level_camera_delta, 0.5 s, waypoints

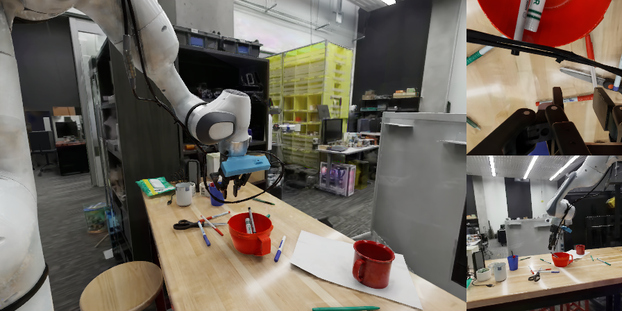R -14 279 722, -6 96 29, -93 5 -36, 34. Camera 432, 0 20 98, 100 1 0

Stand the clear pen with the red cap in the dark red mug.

R456591512471473490499
